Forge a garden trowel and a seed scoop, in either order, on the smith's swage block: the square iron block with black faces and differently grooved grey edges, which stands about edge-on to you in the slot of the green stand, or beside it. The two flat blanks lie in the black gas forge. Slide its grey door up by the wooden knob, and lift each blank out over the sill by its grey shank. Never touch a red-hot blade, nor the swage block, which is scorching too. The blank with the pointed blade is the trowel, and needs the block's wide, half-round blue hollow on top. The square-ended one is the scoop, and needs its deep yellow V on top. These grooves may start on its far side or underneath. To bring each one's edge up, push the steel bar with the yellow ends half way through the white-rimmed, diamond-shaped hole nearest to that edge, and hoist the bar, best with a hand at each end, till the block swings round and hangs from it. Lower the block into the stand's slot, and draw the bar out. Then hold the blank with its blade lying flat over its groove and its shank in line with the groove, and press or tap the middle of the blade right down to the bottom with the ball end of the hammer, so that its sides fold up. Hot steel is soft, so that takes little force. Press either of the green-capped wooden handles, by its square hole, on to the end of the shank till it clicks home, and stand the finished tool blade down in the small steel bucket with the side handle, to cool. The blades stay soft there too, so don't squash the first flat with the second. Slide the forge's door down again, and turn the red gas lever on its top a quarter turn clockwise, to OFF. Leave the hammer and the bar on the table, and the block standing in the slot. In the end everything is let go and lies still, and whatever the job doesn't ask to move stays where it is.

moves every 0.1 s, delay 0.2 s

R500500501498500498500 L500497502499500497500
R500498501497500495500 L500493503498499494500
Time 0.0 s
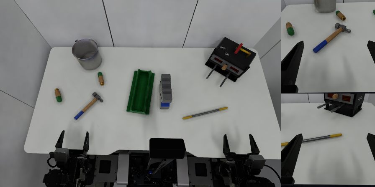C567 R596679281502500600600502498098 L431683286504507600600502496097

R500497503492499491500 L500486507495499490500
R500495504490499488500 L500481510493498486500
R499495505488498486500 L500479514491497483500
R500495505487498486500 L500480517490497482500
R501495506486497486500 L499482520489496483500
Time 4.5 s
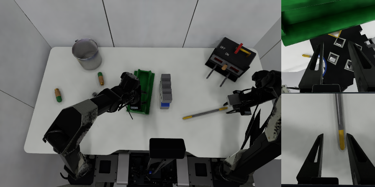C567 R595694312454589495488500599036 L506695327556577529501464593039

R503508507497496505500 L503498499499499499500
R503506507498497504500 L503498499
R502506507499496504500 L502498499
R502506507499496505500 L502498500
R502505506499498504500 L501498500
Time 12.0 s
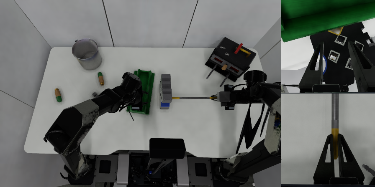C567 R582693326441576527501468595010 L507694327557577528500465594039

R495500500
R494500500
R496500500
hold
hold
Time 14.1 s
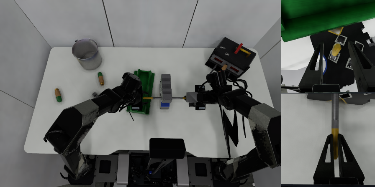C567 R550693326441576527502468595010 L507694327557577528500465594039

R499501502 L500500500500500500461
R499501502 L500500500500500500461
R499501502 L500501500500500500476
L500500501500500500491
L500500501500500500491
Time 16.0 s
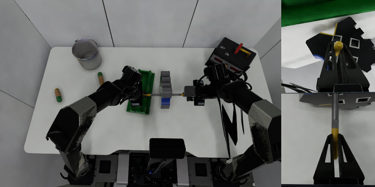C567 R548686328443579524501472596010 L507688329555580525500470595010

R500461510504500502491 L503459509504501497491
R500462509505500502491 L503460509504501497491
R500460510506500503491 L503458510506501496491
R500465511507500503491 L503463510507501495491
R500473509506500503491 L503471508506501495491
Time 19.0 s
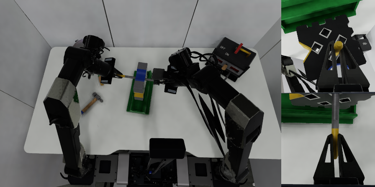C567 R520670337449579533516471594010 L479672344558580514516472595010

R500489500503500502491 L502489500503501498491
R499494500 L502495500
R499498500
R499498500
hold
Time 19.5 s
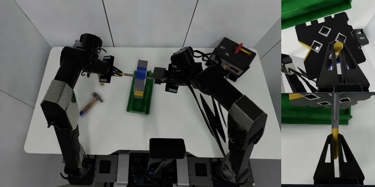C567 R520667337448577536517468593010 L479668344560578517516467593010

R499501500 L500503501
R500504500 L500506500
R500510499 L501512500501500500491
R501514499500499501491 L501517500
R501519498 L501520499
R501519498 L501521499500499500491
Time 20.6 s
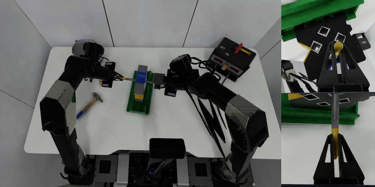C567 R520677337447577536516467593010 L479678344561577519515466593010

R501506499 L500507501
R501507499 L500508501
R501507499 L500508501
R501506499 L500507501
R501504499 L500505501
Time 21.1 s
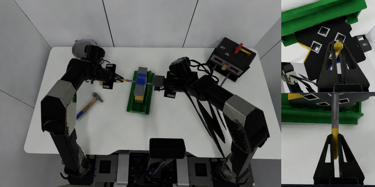C567 R520681337447576536516467593010 L479682344561577518515466593010

R501502499 L500504501
R501502499 L500503501
R501502499 L500503501
R501502499 L500503501
R501502499 L500503501
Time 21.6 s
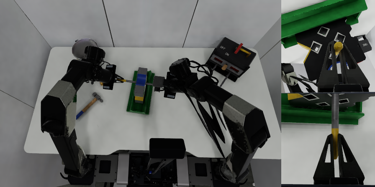C567 R520682337446576537516467593010 L479683344561577519515465592010

R501502499 L500503501
R500502499 L500503501
R500502499 L500503501
R503502499 L500503501499500500530
R505502499 L500503501499500500530
R518503497 L498505499498500501522
R530506496 L497509495496500502500
R540508495498502498491 L497508496497500502500
R542510495497502497491 L498506497
R542512496497503497491 L499504498
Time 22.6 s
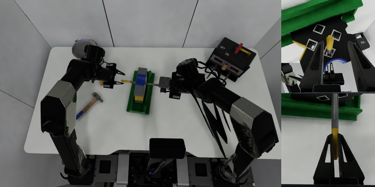C567 R526679336444574537515465593010 L480681345563575521515462592038

R542513496497503497491 L496499499
R543514496497503497491 L494494500
R543514496496503496491 L493491502
R543518495493504496491 L489490502503502501500
R543523495491504497491 L485489501505504502500
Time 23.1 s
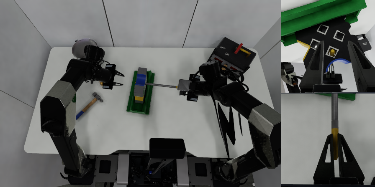C567 R543679333443573538515464592010 L478681344562576519515465592038

R535523496491503497491 L487490501504503502500
R530532496486503497491 L489495499507505504500
R526540494481502499491 L489500496510509506500
R521538497483503498491 L491501496508507504500
R519540497483502498491 L491501496509506504505
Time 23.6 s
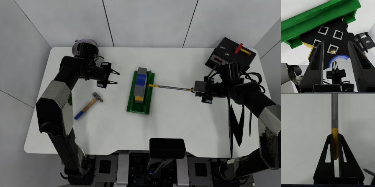C567 R558683331443576532516472595010 L473679344559578520525458587038

R517541495481501499491 L490503495511509506505
R516537496483502499491 L492502495508507505500
R513540496485502498491 L491502496510507505500
R510540494487501499491 L489504495513510507500
R508536493489501499491 L486505493514511508500
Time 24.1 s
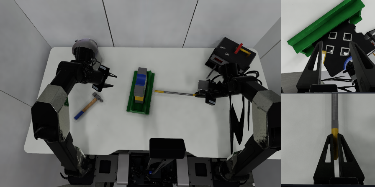C567 R565697330443580517517491598010 L469680342556579524541448575042

R506531492491501499491 L487504493514511508500
R503521493493500499491 L487504492514511508500
R504517492493501497491 L487504492514511508500
R504515492493501497491 L487505492514511508500
R504514492493500498491 L487505493514511507500
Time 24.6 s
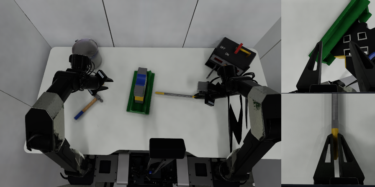C567 R566703331441580514517495598010 L463683339551580532562440550042

R504514492494500498491 L487505493514511507500
R504515492493501497491 L486504493514511508500
R503512494495501498491 L487504492514511508500
R502508495497500499491 L487504492514511507500
R501504497 L487505492514511507500
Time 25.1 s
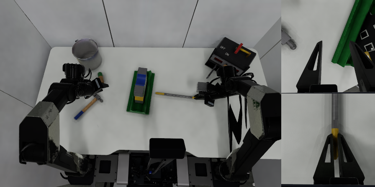C567 R566706330442581512517498598010 L457687336549577541578441520042

R501502499 L488505493514511507500
L488505492513511508500
L488505492514511508500
L488505492514511507500
L487505492514511507500
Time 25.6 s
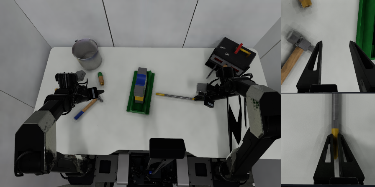C567 R566707329443581510517500598010 L451690333548573549586451488042

L487505493513511507500
L487505493513511507500
L487506493514510508500
L487506493514510508500
L488505492513510507500
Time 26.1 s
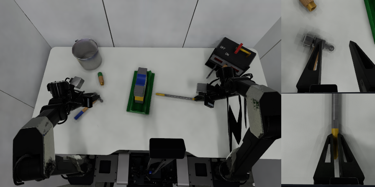C567 R567707329443581510518500598010 L445692330550566555586469459042

L489505494511509506500
L491504495508506504500
L493503497506505503500
L493503497507505504500
L493503497507506504500
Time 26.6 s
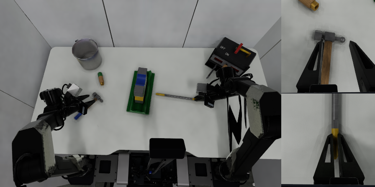C567 R567707329443581510518500598010 L441694327553560559580488441042

L495504496505504503500
L495504497504503502500
L496503497504504502500
L497502499502502501500
hold
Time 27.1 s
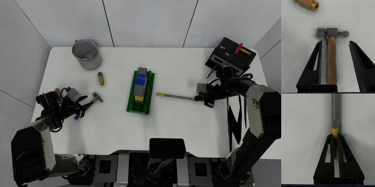C567 R567707329443581510518500598010 L438695326555557561574500433042

hold
hold
R500499500500500500526
R500499500500500500526
R500499500500500500520
hold
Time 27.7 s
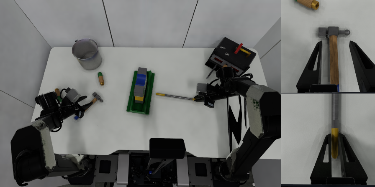C567 R567707329443582510518500598023 L438695326555557561574501432042

hold
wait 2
R499493500
R499487500
R501479503501503500500
R502473505502506501500
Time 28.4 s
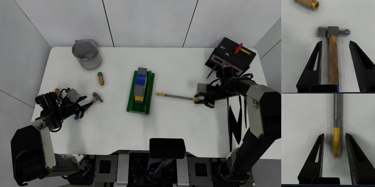C567 R567707329443582508518502598034 L438696326555557561574500432042

R505476509504512501500
R508483511505516501500
R510489510506518501507
R510492508505519501507
R510493508505519501500
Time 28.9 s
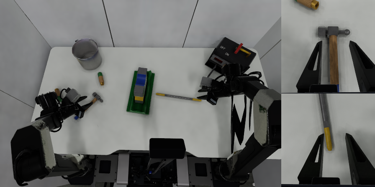C567 R569698332445581522536499593036 L438696326555557561574500432042

R509493509505519502500
R509493508505519502500
R510493508505519501500
R509492508505518501500
R508492508505518501500
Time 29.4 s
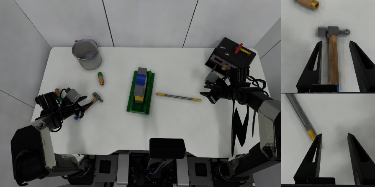C567 R574695337455577545567495574040 L438696326555557561574500432042

R507493508505518501500
R506493508505518502500
R506492508505518502500
R507492508504517501500
R506492508504517501500
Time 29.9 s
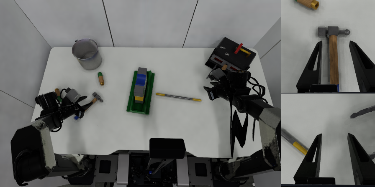C567 R580692342474573564589492546040 L438696326555557561574500432042

R506493508505518502500
R506493508505518502500
R506493508504518501500
R506493509504517501500
R505492510505517501500
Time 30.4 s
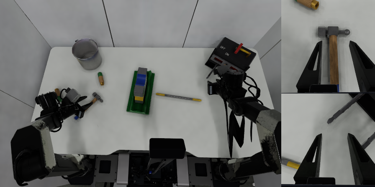C567 R586689346497568574599492512040 L438696326555557561574500432042

R506493511505518502500
R504494510504518502500
R505494510504518501500
R505494511503517501500
R505495510503516502500
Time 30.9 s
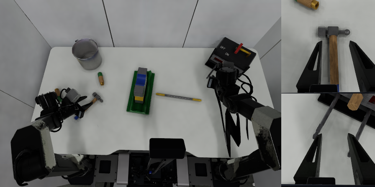C567 R591685350522562576597495476040 L438696326555557561574500432042

R504495509503515501500
R502496507502511500500
R501497507502508501500
R502497506502509501500
R503497506502510501500
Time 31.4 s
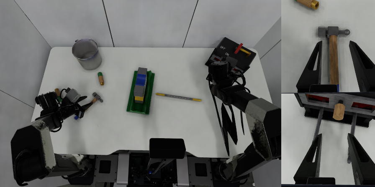C567 R595683354540559570587499451040 L438696326555557561574500432042

R500498505501506500500
R500498504501505500500
R500497504502506501500
R499498504501503500500
R498500502
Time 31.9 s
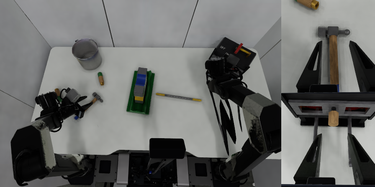C567 R597682355549557565579501439040 L438696326555557561574500432042

R498500501
hold
hold
hold
hold
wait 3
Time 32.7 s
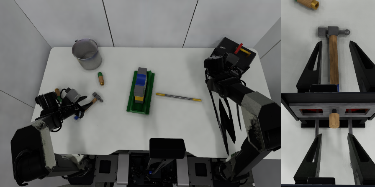C567 R597682356550557565578501438040 L438696326555557561574500432042

R502503503
R505506506
R510512511
R515517515
R516518515
R515517514
R511511510
R508506506
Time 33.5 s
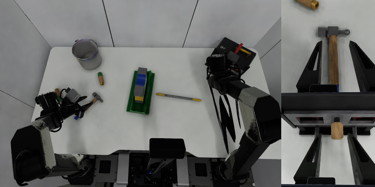C567 R601687362550557565579501438040 L438696326555557561574500432042

R505502503
R503500501
R502499501500500501460
R502500500500500501460
R502495501501500501473
